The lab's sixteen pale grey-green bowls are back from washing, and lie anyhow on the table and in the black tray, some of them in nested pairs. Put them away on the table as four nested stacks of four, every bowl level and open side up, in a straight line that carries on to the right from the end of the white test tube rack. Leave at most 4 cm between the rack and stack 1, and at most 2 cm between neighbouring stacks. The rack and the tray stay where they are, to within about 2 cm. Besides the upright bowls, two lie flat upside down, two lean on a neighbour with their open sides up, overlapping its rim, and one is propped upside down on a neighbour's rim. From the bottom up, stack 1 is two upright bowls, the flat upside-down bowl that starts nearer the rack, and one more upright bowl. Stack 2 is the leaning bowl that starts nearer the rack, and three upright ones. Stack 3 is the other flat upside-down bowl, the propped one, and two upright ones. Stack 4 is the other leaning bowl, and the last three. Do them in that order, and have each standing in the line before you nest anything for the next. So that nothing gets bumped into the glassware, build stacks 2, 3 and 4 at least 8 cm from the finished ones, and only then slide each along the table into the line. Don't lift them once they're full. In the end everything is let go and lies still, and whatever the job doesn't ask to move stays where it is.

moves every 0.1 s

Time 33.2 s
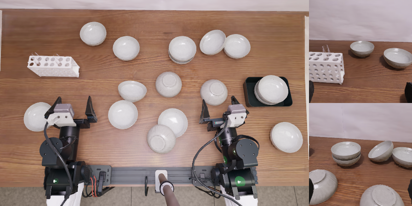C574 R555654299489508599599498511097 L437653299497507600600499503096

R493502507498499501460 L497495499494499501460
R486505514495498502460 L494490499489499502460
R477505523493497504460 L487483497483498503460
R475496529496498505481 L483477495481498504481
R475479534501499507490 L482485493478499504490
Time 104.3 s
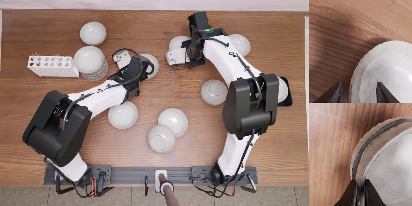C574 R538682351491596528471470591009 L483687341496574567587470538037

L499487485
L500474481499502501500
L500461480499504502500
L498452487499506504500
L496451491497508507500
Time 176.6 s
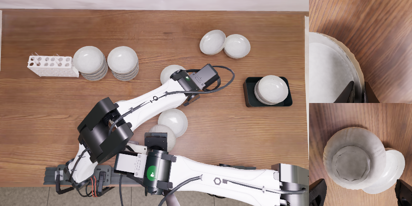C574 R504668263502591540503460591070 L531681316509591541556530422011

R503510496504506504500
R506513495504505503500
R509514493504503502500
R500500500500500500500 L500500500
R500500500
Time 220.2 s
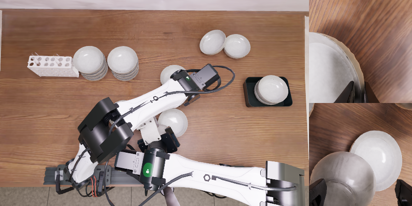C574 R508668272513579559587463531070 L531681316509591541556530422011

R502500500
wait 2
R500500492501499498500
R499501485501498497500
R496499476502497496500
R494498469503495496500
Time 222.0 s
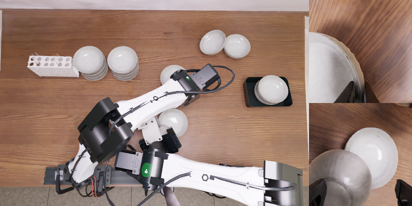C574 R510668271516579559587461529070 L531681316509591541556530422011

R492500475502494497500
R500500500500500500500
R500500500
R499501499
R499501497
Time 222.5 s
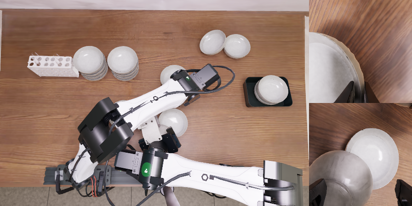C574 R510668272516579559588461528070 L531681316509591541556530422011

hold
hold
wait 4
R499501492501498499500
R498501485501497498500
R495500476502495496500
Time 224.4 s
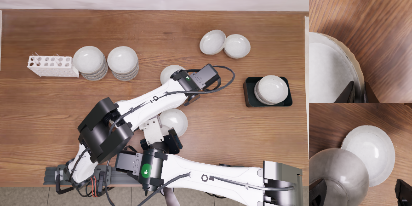C574 R511668271518578559588460526070 L531681316509591541556530422011

R503500501
R500500494501499499500
R496500486501497498500
R492498477502495497500
R488497468503492496500
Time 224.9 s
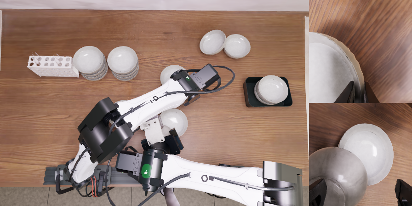C574 R512668271520578559588459524070 L531681316509591541556530422011

R486497469502491496500
R500500500500500500500
R500500500500500500500
R498500499
hold
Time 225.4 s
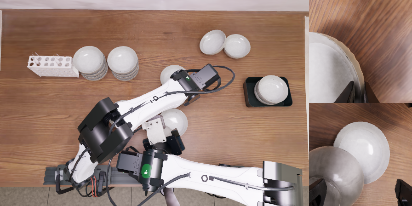C574 R514668271522578559589459521070 L531681316509591541556530422011

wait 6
R496500492500497499500
R492501485501495498500
R486499475501492497500
R480498466502489496500
R479498467502488496500
R500500500500500500500
R500500500500500500500
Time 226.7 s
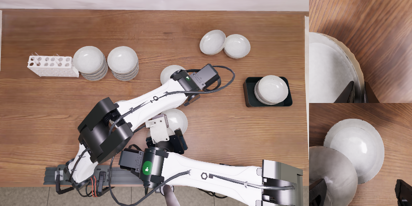C574 R517669272526577558589457517070 L531681316509591541556530422011

R493497497500496501500
R492496497500496502500
R496497499
R496497499
R496497499
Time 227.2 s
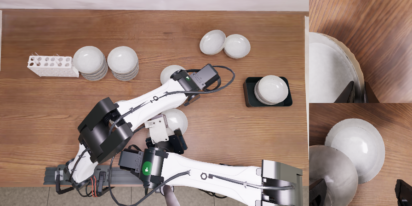C574 R517669272526577558588456519070 L531681316509591541556530422011

R496497499
R496497499
R496497499
R497497499
R498497499
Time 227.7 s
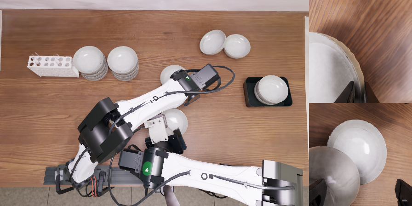C574 R516669272524577558589458519070 L531681316509591541556530422011

R499497499
R499497499
hold
R504501502
R504501502
R502493496
R500486490
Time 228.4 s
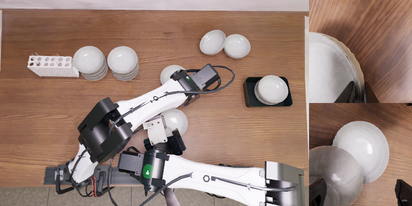C574 R515668271522578559589459520070 L531681316509591541556530422011

R495478481500499498500
R489469473501497498500
R477474465501492500500
R500500500500500500500
R500500500500500500500
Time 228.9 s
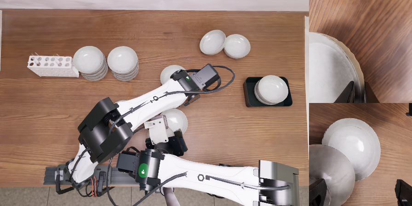C574 R517667271529576558587454516070 L531681316509591541556530422011

R502500501
hold
R502500501
R504500500
R505501500
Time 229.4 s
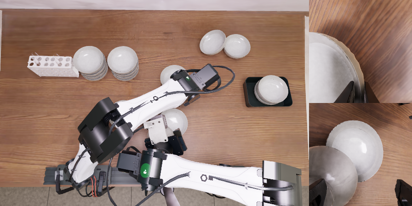C574 R516667271526577559588456518070 L531681316509591541556530422011

R506501500
R505501500
R505501499
R503501499
hold
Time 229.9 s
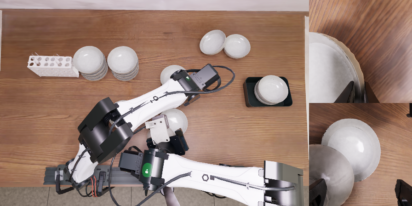C574 R518667271527576559588455518070 L531681316509591541556530422011

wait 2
R494495494500497500500
R490490488501495499500
R483494479501491498500
R476497470501488498500
R500500500500500500500
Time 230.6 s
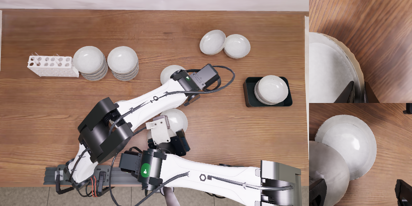C574 R519667270531575558585451518070 L531681316509591541556530422011

R500500500500500500500
R499496502
R499496504
R498496504
R498498503
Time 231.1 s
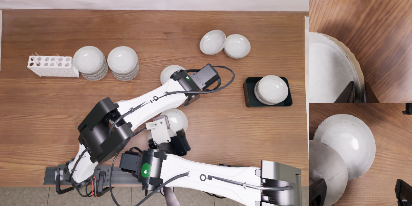C574 R520667271531575559585450519070 L531681316509591541556530422011

R498498503
R498498503
R498498503
R498499502
R497499502
R497499502
R494496499503499506500
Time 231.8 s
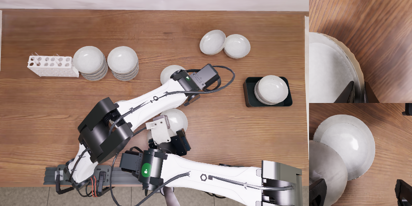C574 R520667271530575559585450520070 L531681316509591541556530422011

R492492497507498510500
R488490493510497515500
R488489487513495518500
R485494476513491518500
R500500500500500500500
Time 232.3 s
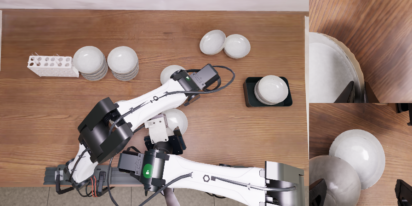C574 R515666273522574564591461513070 L531681316509591541556530422011

R500500500500500500500
R503499498499497498500
R502499498499497499500
R501500499
R500500499
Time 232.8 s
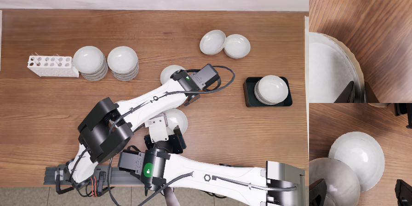C574 R515666274522573564591460514070 L531681316509591541556530422011

hold
hold
hold
hold
hold
R502501499
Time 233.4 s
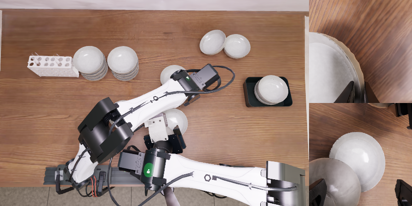C574 R515666274522573564591460515070 L531681316509591541556530422011

R502501499
R503501499
R503501499
R504501499
R504501499
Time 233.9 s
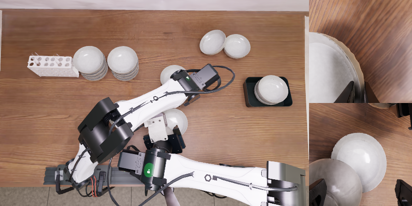C574 R514666274521574565591461515070 L531681316509591541556530422011

R504501499
R504501498
R504501499
R500496492499498497500
R497492485498495496500
R491496474498491494500
R485500463497488492500
R500500500500500500500
R500500500
R490500495500497500500
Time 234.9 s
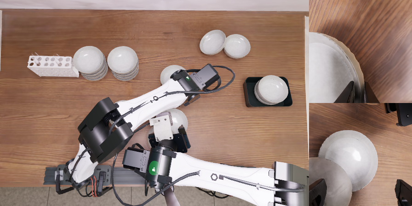C574 R518665274524574563591460512071 L531681316509591541556530422011

R485501496500496500500
R484501497500496500500
R484501497500496501500
R483501498500496501500
R483501499500497501500
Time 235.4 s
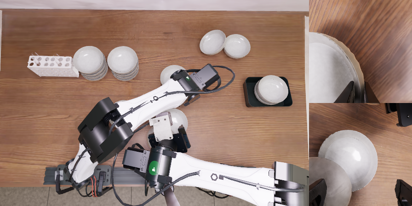C574 R518665274524574563590459513071 L531681316509591541556530422011

R482501500500497501500
R481501500500497501500
R481501501501497502500
R480501502501498502500
R480502503501498502500
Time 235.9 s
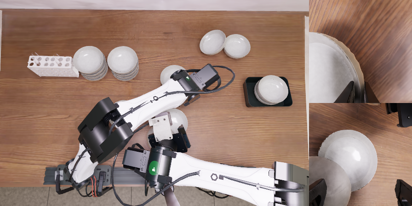C574 R518665274524574563590458515071 L531681316509591541556530422011

R479502504501498502500
R479502503501498503500
R479502503501499503500
R479502503501499503500
R479502503501499503500
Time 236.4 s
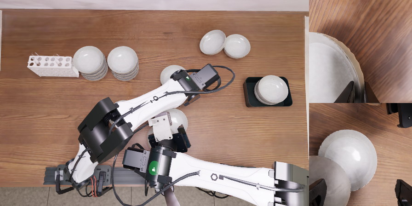C574 R518665274524574563589458516071 L531681316509591541556530422011

R479502503501499503500
R482502504501500503500
R487503503
R493502502
R496500502
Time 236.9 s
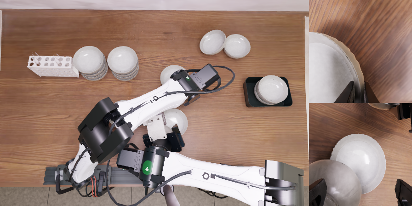C574 R514666275522574564590460516071 L531681316509591541556530422011

R498500501
hold
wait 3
R499496498504499504500
R496492494507497508500
R490492487511495513500
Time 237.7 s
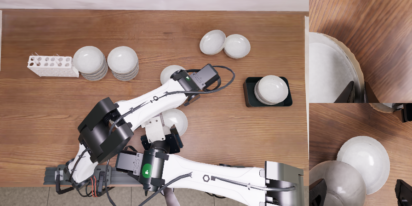C574 R512665274518573566591463516071 L531681316509591541556530422011

R489494482513495518500
R482501471512491517500
R500500500500500500500
R500500500500500500500
R498497493501495501500
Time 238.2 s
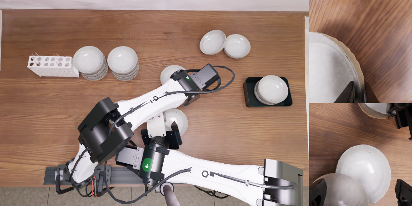C574 R511665277518571568594467510071 L531681316509591541556530422011

R497496491501494502500
R504497500
R506498501
R506500501
R507501500
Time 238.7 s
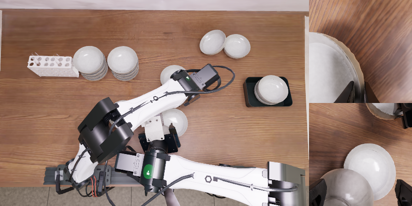C574 R509664276514571569594469513071 L531681316509591541556530422011

R507501500
R505500501
R503499501
hold
hold
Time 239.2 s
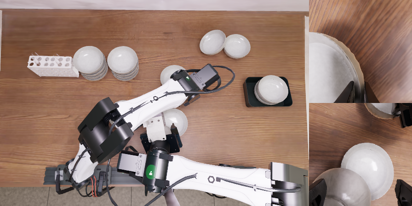C574 R510664276514571569594468513071 L531681316509591541556530422011

hold
R499502491499498497500
R496505481498495494500
R493506469497492491500
R490507457495488488500
R500500500500500500500
R500500500500500500500
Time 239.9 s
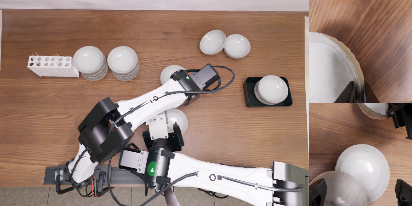C574 R512664277516570569594468510071 L531681316509591541556530422011

hold
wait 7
R497497495503498504500
R495493491507497508500
R491495481510494512500
R489499470511491515500
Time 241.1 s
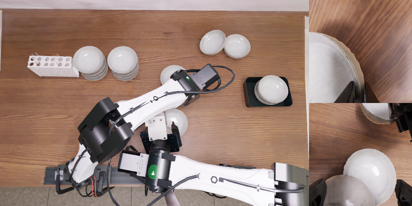C574 R510662277512568573597475508071 L531681316509591541556530422011

R500500500500500500500
R500500500500500500500
R497499496501497501500
hold
hold
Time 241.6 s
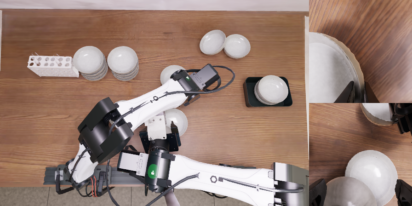C574 R509662278512567573597475508071 L531681316509591541556530422011

hold
hold
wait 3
R499505491498497497500
R498510483496494494500
R496515471494490489500
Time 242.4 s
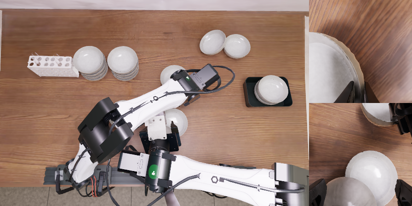C574 R509662278511567573597475508071 L531681316509591541556530422011

R494520460492487485500
R495520461492487485500
R492524454491484483500
R500500500500500500500
R500500500500500500500
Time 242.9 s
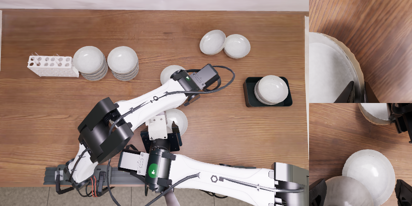C574 R511662278513568572596474507071 L531681316509591541556530422011

R496498499
R494499497500496499500
R494499498
R494499498
R494499498
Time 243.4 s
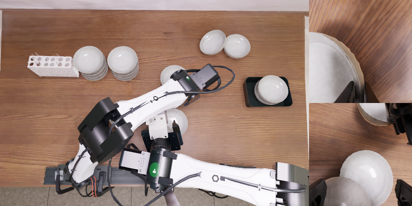C574 R511662278513568573596472509071 L531681316509591541556530422011

R495499498
R495499498
R493501490499497499500
R492504482497495497500
R489505471496492493500
R500500500500500500500
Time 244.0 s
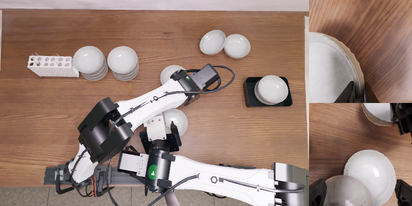C574 R510662277512567573595472510071 L531681316509591541556530422011

R500500500500500500500
R499499503
R500500504
R502500503
R504500503
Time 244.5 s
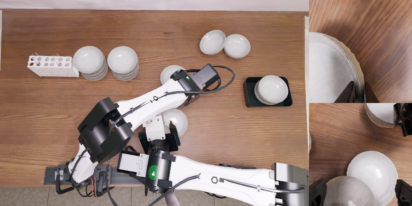C574 R508662278510567573596473512071 L531681316509591541556530422011

R504501502
R505501502
R505501502
R501506495498499497500
R498511488496496494500
R496519478494493490500
R495526469492490486500
R495525470492490486500
R500500500500500500500
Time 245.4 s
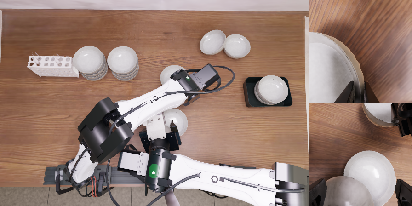C574 R510662278512568573595472511071 L531681316509591541556530422011

R500500500500500500500
R498501499
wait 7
R498505491498497497500
R496510482497495493500
R494516470495491489500
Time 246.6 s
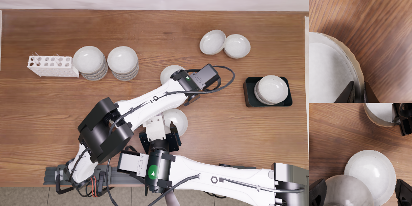C574 R509662278511568573595471513071 L531681316509591541556530422011

R494520462493490486500
R500500500500500500500
R500500500500500500500
R496499497500497500500
R494500495500496499500
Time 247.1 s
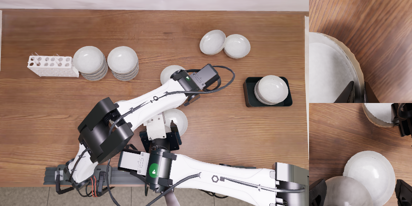C574 R509662278511568573595471513071 L531681316509591541556530422011

R498499499
hold
hold
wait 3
R497504490498497497500
R495509482497495494500
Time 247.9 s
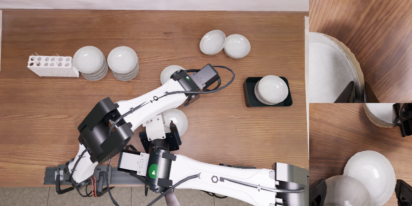C574 R509662278511568573594470514071 L531681316509591541556530422011

R494514471495492490500
R500500500500500500500
R500500500500500500500
R497500494
R497501492500497498500
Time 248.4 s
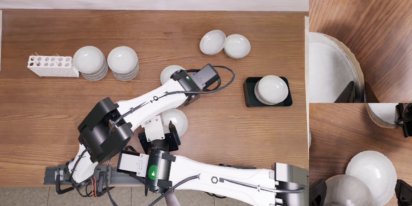C574 R508662277510568573594470515071 L531681316509591541556530422011

R501500498
R501500500
hold
hold
hold
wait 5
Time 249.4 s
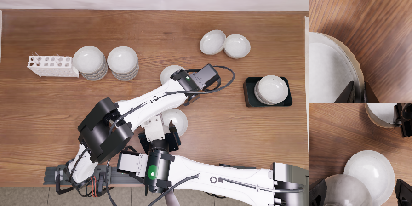C574 R509662277511568573594468515071 L531681316509591541556530422011

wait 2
R497505492498498498500
R496509484497496496500
R494515472495493492500
R491520462493491490500
R500500500500500500500
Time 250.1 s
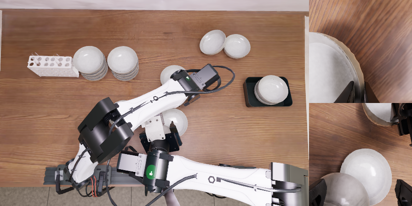C574 R510663278514568572593466514071 L531681316509591541556530422011

R500500500500500500500
R496499498500497500500
R495499496500496500500
hold
R501499502
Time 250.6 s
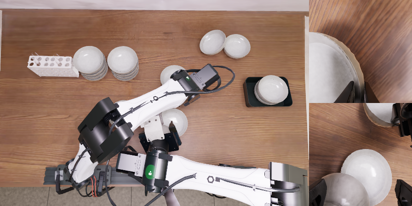C574 R509662277513568572592465516071 L531681316509591541556530422011

R501499502
R501499502
R501499502
R502499501
R502499501
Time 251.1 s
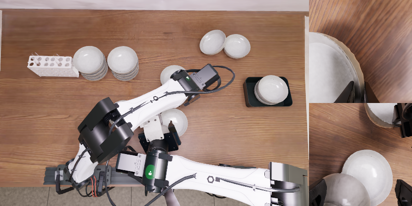C574 R509662277513568573592465516071 L531681316509591541556530422011

R502499501
R502500501
R502501500
R502501500
hold
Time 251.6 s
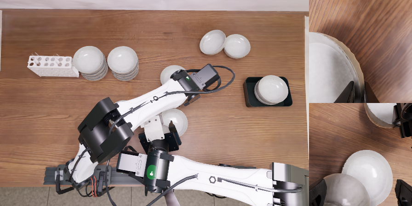C574 R509662277512568573593466516071 L531681316509591541556530422011

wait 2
R500505492498499498500
R498509484497497495500
R496515473495494492500
R494520462493491490500
R492519463493491490500
R500500500500500500500
